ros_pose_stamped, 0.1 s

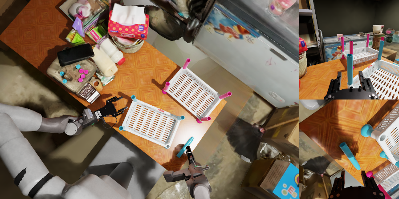R 374 -196 70, 35 19 -92, 47 81 35, 43. L 363 215 152, 89 -46 0, -46 -89 1, 46. Camera 346 38 1150, 11 8 -99, 60 -80 0
right_pose: {position: {x: 0.3738, y: -0.1956, z: 0.0703}, orientation: {x: 0.270, y: 0.941, z: 0.143, w: 0.144}}
right_gripper: {position: 0.0433}
left_pose: {position: {x: 0.3634, y: 0.2153, z: 0.1525}, orientation: {x: 0.689, y: -0.164, z: 0.686, w: 0.169}}
left_gripper: {position: 0.0458}

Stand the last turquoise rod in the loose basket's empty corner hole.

right_pose: {position: {x: 0.3780, y: -0.1885, z: 0.0689}, orientation: {x: 0.198, y: 0.962, z: 0.103, w: 0.157}}
right_gripper: {position: 0.0416}
left_pose: {position: {x: 0.3633, y: 0.2153, z: 0.1525}, orientation: {x: 0.689, y: -0.163, z: 0.685, w: 0.169}}
left_gripper: {position: 0.0469}
